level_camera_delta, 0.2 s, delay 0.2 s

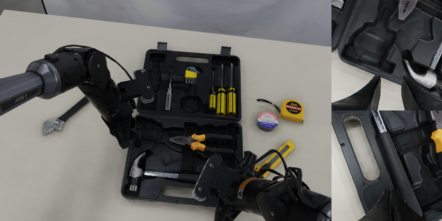R 107 645 213, -28 88 39, 48 -22 85, 0. L -78 618 339, 27 96 -2, 28 -10 -95, 23. Camera 715, 0 85 53, 100 0 0

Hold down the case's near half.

R500506497499500499500 L555501466493520495499
